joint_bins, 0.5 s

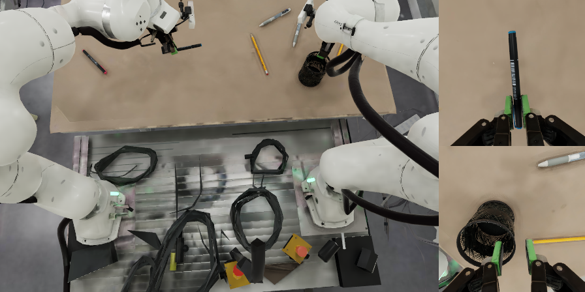R joints 6 -24 -4 -149 -1 127 -56, 402 -391 111, 1 1 -100, 87 -49 0, 29. L joints -27 -3 -5 -131 -13 134 60, 443 100 110, 1 -20 -98, -99 -11 1, 10. Camera -153 -11 971, 28 -2 -96, -7 -100 0

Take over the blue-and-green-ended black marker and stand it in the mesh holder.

147 126 129 142 148 118 117 90 120 136 128 126 31 151 213 0
